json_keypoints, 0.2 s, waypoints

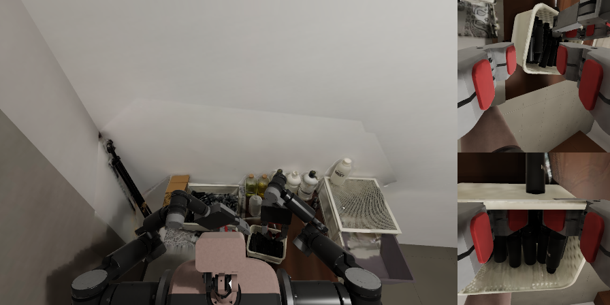R 347 -240 51, -20 -3 -98, -24 -97 8, 11. L 320 -66 182, 1 -56 -83, -2 -83 56, 61. Camera -126 -27 1223, 69 2 -73, 0 -100 -2
{"right": {"points": [371.8, -236.0, 168.8, 351.1, -224.8, 50.1, 343.7, -255.0, 52.6]}, "left": {"points": [319.1, 1.8, 281.4, 319.6, -99.2, 205.0, 320.9, -32.5, 159.5]}}

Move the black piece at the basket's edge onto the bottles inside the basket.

{"right": {"points": [371.0, -235.6, 174.6, 349.9, -224.1, 56.1, 342.7, -254.1, 58.5]}, "left": {"points": [319.0, 1.6, 281.4, 319.4, -101.5, 206.5, 320.9, -30.5, 158.1]}}
